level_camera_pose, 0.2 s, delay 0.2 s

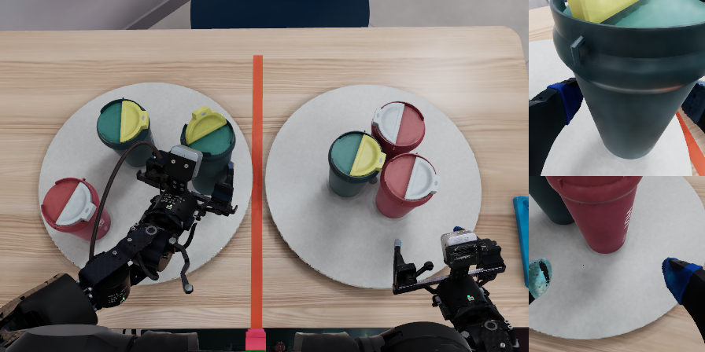R 247 848 199, -18 50 85, 98 1 20, 90. L -102 843 333, 34 41 85, 93 -2 -36, 75. Camera 964, -1 94 34, 100 1 0
R562712300482550585598501520090 L474711333534541585593498464075

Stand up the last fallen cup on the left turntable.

R562712300482550585598501520091 L472713328535521591593501464058
